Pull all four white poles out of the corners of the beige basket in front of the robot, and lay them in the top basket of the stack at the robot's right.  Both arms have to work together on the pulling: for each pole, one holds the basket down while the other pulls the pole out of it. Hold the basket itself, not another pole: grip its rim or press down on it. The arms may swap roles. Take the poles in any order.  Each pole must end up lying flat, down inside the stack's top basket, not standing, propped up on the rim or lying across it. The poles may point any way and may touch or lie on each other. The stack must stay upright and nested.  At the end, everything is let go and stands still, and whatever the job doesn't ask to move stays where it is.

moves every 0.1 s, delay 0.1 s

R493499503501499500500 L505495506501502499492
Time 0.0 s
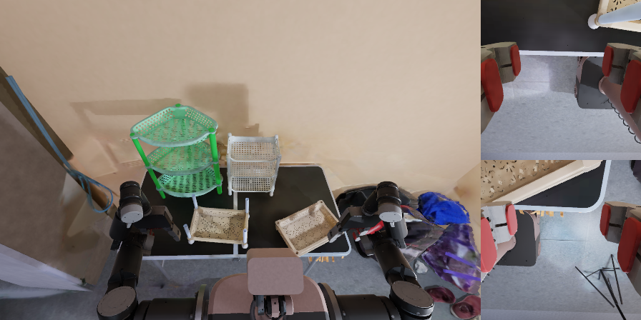C549 R626763356499600500600501503105e648709333 L415759354501600501600499501105e393706330

R487497507502499500500 L510489512502503497494
R473494514504497501500e499486505 L520477524503508494481e494473503
R460491520506496502500e496481508 L528467534505512491476e496464504
R455490522507495501500 L532465538506513490477
R451489524507494502500 L539466540506514490475
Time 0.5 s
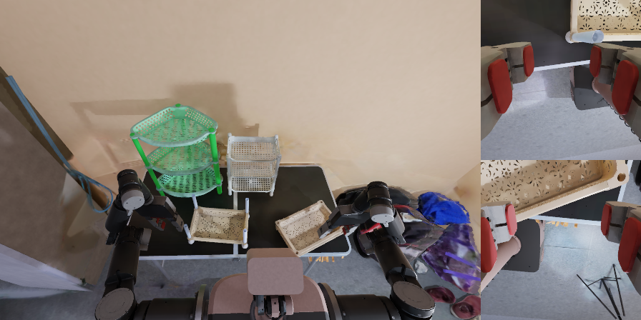C549 R612760362497600507600502509106e644705336 L424749366512599506598489484064e394696331

R449489524507494502500 L547479535506514489479
R449489524507494502500 L554492530507515489483
R449490524507494502500e473487508 L556510520506513490500
R449491525508495501500 L557523511504512491491
R448491525508494502500 L556529507504511492488e522535503
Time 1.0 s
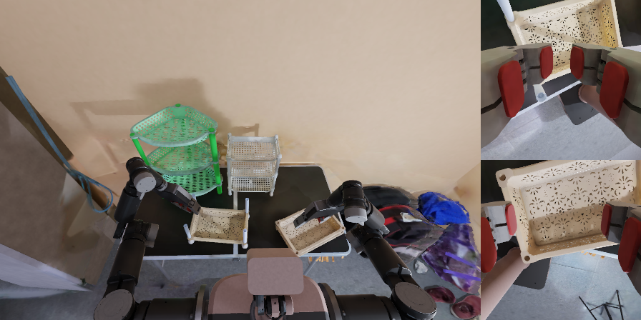C549 R583755374491598519598504522106e629700341 L451745382533594511586475456022e402694334

R448492524507494502500 L555532505504510493500e523537500
R448494525507494502500 L553535504503510493500
R448494525508494502500 L552537504503510493495
R449495524508494501500 L541547503502506495494
R449497525507494501500 L529555502501503496500
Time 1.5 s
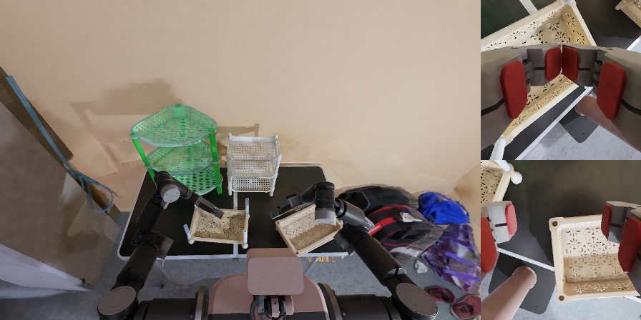C549 R554753387484594531594504534106e613696342 L480765386547588510572469437009e411712334

R449497524507495502500e466499495 L516558500
R449497524508495502500e466500493 L508557500
R449498524507494502500 L504551500
R453498523507494501500 L502542500
R461498520506496501500 L499528499
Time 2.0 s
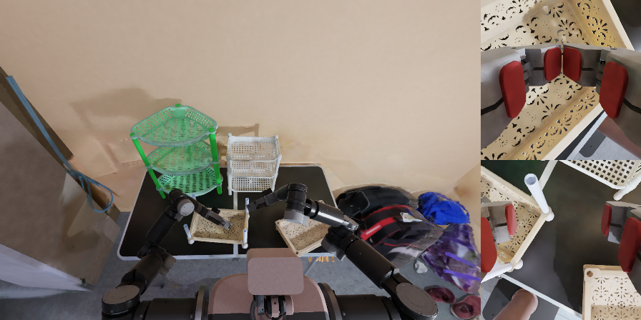C549 R525752399477588540589503546106e597693339 L487794386549587510569468435008e413728327

R468498516505497501500 L497516500
R481498512503498501500 L495510501
R489498508 L495507500
R496499505 L497503501
R501499503e498504499
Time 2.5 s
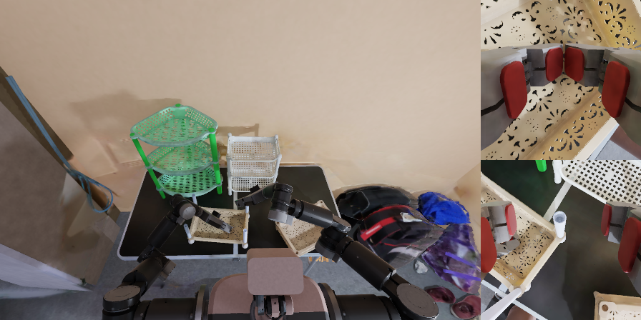C549 R513752405473586544587501550106e589690336 L487801386550586510568468435008e412732324

R502498502e499505499
R501499502
R501499503
R502499502
R501499501
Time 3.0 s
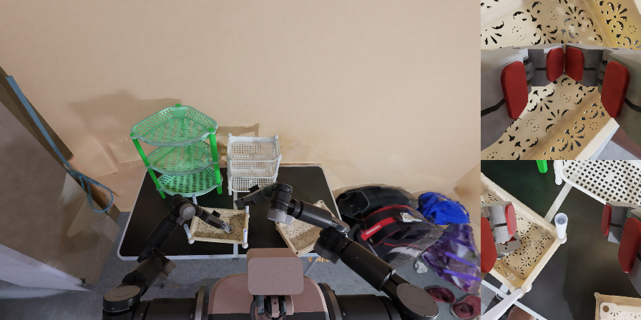C549 R512752405473585544586501550106e588691336 L487801386550586510568468435008e412732324

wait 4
R500504502501500500489
R500509503501500500489
R499519503500500500475 L499501501
R499527505500500500477
R501531503500500500481
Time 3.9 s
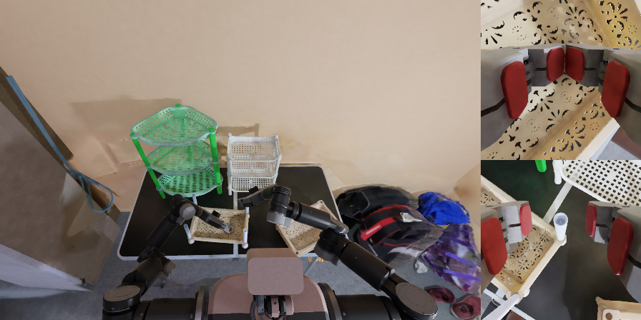C549 R512757406473585545586501550071e589695336 L487801386550586510568468435008e412732324

R502532500499500500479
R501524499
R501515499500500499493e496517495
R500507500500500500479e494514494
R499504499500500500488
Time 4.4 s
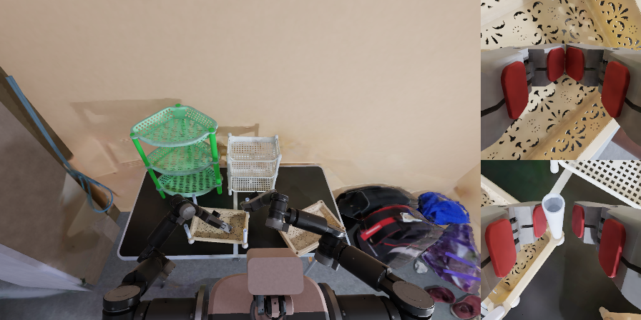C549 R513769407474585546586500550029e590704335 L487801386550586510568468435008e412732324

R500502500500500500495
hold
R500501500500500500496
R499501500500500500495
hold
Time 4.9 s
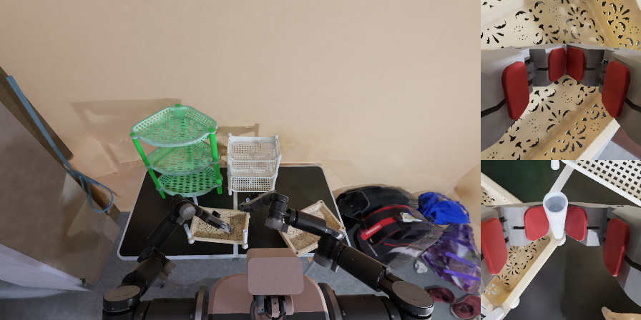C549 R513770407474585545587500550009e589705334 L487801386550586510568468435008e412732324

R500501501
R500498501
R500493500e495498498
R499487500e494494498
R499482500
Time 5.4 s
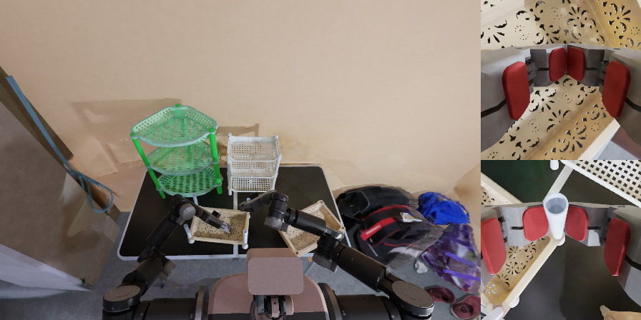C549 R513769407474586545587500550009e588704334 L487801386550586510568468435008e412732324

R499469501
R500462500
R521467496493509507500
R543475493487518513500
R553486492484522516500e546502516
